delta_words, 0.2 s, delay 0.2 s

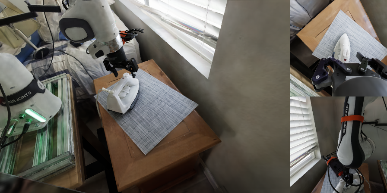R -157 424 525, 5 99 9, 97 -3 -26, 87. Camera 548, -11 74 67, 99 15 0

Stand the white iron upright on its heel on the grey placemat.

R right 2 down 35 away 8 tipaway 1 cw 6 tipleft 1
